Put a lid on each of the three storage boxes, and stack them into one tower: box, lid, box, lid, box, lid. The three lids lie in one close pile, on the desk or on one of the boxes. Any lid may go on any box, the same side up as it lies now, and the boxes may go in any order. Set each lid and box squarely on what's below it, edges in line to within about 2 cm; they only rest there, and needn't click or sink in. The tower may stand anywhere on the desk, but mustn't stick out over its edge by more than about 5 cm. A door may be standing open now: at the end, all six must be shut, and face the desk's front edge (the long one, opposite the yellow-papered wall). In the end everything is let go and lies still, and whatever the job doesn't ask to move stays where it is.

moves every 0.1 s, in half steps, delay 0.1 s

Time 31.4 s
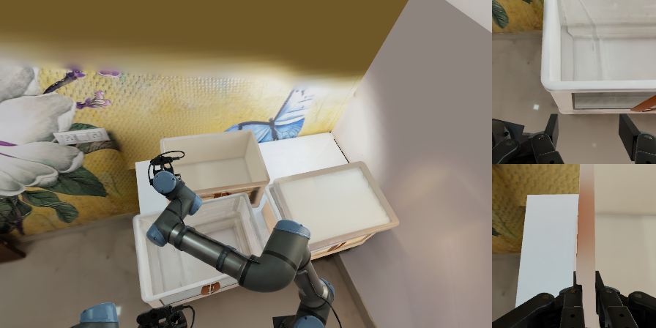C554 R441771411484582554596500529012 L465745274484584552596500529058

R470492487
R474492488
R474494486
R472494486
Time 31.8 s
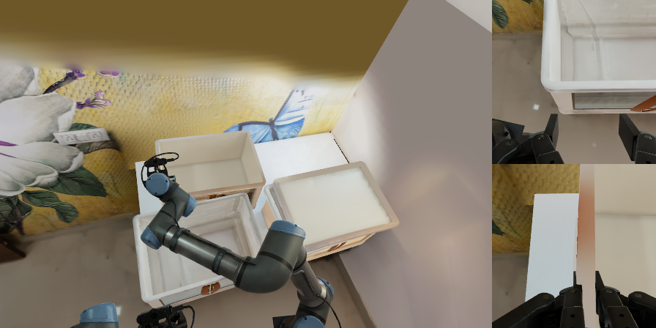C554 R436771408484582554596500529012 L465745274484584552596500529058

R467492485
R470492487
R469492485
R469494485
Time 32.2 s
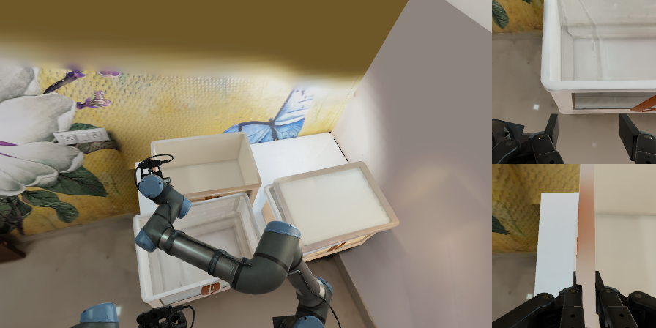C554 R431771406484582554596500529012 L465745274484584552596500529058

R474492488
R476492490
R478492489
R478494487
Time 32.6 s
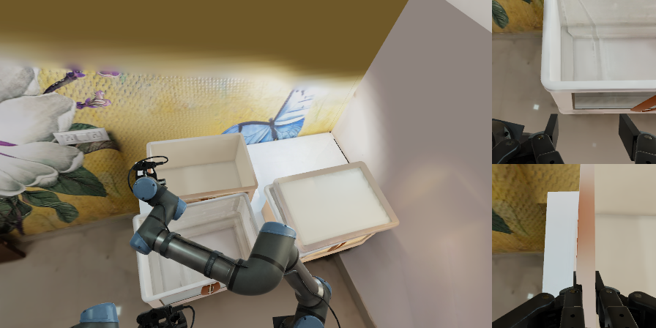C554 R426771403484582554596500529012 L465745274484584552596500529058

R480494489
R480492491
R480492491
R483492493
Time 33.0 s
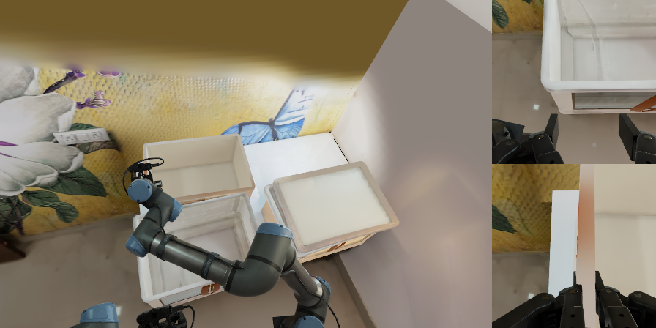C554 R423771401484582554596500529012 L465745274484584552596500529058

R487494492
R489492494
R489492494
R489492496
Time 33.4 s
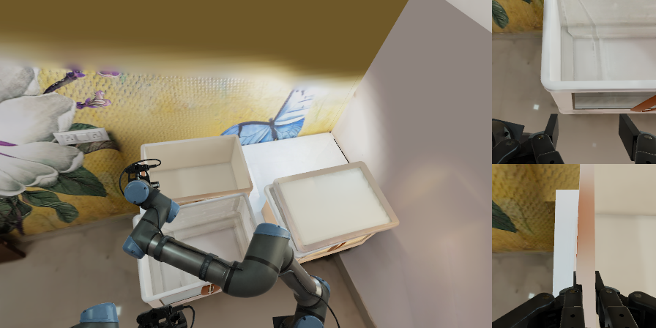C554 R421771400484582554596500529012 L465745274484584552596500529058

R489494496
R489492496
R491492495
R491492497
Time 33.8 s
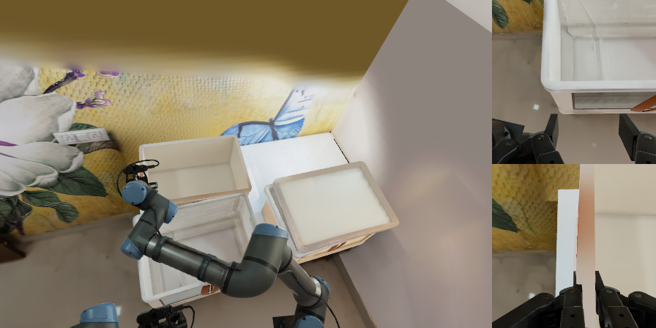C554 R419770399484582554596500529012 L465745274484584552596500529058

R493494497
R493494497
R493492497
R494492499
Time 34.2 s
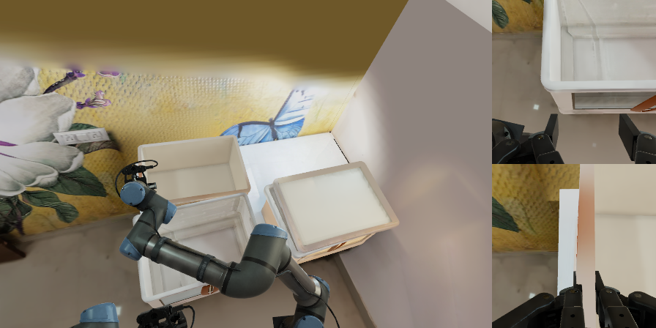C554 R419771399484582554596500529012 L465745274484584552596500529058

R494492499
R495494497
R493492497
R493492497
